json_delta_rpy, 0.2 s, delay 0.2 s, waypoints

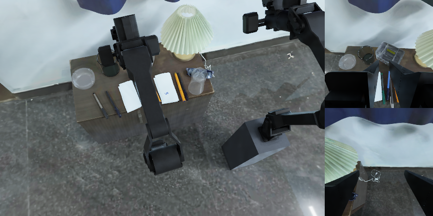R 353 -232 284, 77 -2 -64, 0 -100 2, 86. L 353 245 261, 72 4 -69, 4 -100 -2, 18. Camera -165 266 900, 39 -11 -91, -26 -97 1

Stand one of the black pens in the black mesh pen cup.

{"right": {"position": {"x": -0.1, "y": 0.0, "z": 0.4}, "rotation": {"roll": 0.0, "pitch": -0.1, "yaw": 0.0}}, "left": {"position": {"x": 13.8, "y": 81.8, "z": -130.9}, "rotation": {"roll": -0.1, "pitch": 25.4, "yaw": 8.9}, "grip": 0.23}}
